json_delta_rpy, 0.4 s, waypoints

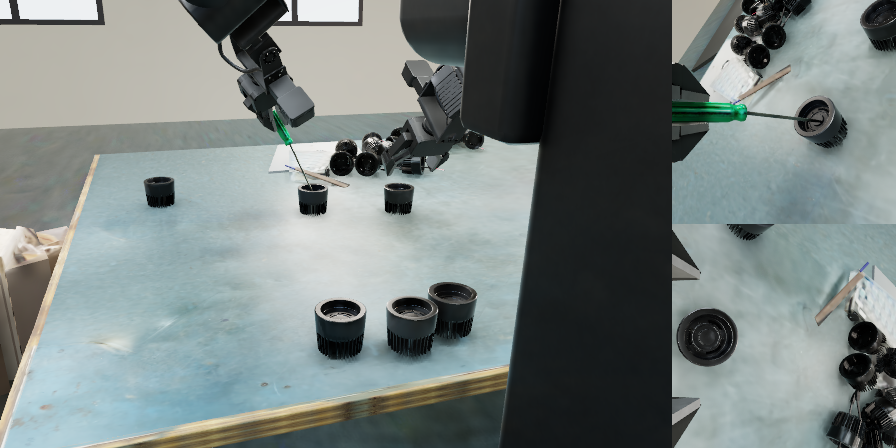R 560 -174 95, 64 7 -77, 10 -99 0, 86. L 630 65 187, 65 -29 -71, -11 88 -46, 17. Camera -419 270 371, 90 -28 -34, -29 -96 1

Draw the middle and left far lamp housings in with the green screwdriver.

{"right": {"position": {"x": 0.0, "y": 0.2, "z": 0.2}, "grip": 0.82}, "left": {"position": {"x": -11.2, "y": -1.8, "z": -0.7}, "rotation": {"roll": 0.4, "pitch": 0.7, "yaw": -0.8}, "grip": 0.00}}
